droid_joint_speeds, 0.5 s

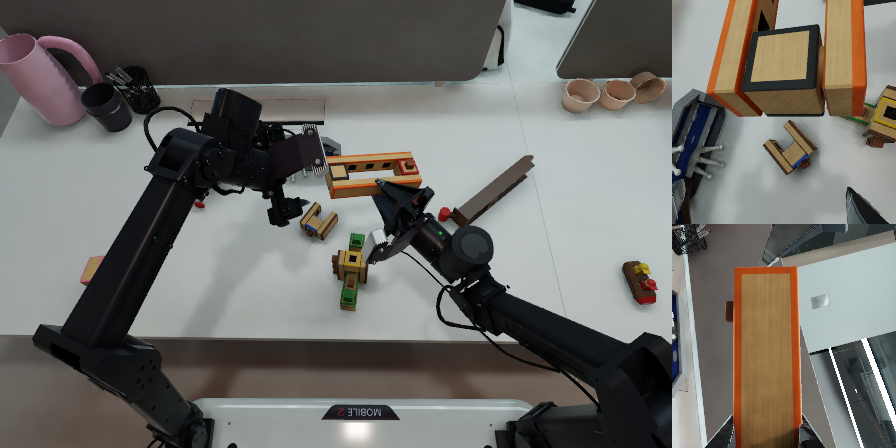R joints 32 86 40 53 -11 -79, 378 -39 259, 73 67 10, 7 -22 97, 31. L joints -23 100 114 -68 16 54, 390 98 277, 37 -47 -80, -93 -24 -28, 82. Camera 2 7 865, 46 4 -89, 1 -100 -4

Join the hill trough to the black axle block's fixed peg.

[0.06, 0.12, -0.11, 0.31, -0.02, -0.12, 1.00, -0.03, 0.15, 0.32, -0.32, 0.14, -0.15, 0.06]
